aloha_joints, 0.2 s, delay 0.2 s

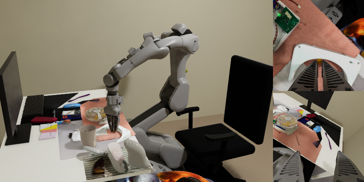R joints -138 -61 66 -168 113 -63 -55, 369 -263 227, 78 2 -63, 31 -88 36, 118. L joints -19 27 151 -53 -22 -36 -49, 582 300 19, 0 0 -100, -66 75 0, 13. Camera 962 1748 820, -32 -88 -34, -94 34 0
[-0.330, 0.474, 2.644, -0.930, -0.386, -0.636, -0.862, 0.11, -2.416, -1.057, 1.144, -2.935, 1.979, -1.094, -0.966, 0.99]

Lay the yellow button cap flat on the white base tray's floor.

[-0.420, 0.495, 2.654, -1.026, -0.402, -0.607, -0.897, 0.08, -2.416, -1.057, 1.144, -2.935, 1.979, -1.094, -0.966, 0.99]
